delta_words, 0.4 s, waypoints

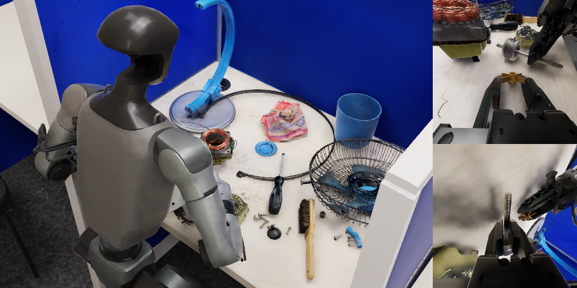R -69 972 899, -28 78 57, -46 -62 63, 8. L -98 978 952, 87 39 -31, -34 1 -94, 32. Camera 992, 0 67 74, 100 0 0

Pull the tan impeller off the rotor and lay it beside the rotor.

R left 2 up 1 tipleft 1 close 8 L right 0 close 32
